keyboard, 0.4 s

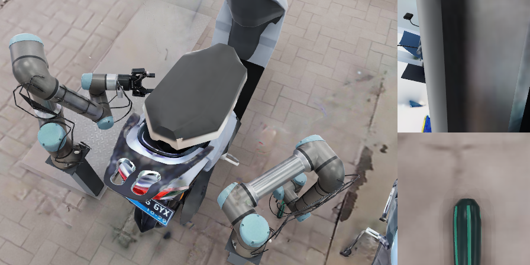R 515 1992 575, -9 98 -18, -90 0 43, 88. L -202 1253 930, 99 13 6, -12 96 -24, 88. Camera 2066, 0 88 47, 100 0 0

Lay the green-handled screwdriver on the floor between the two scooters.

R> r18 s1 x1 L> a10 r18 w3
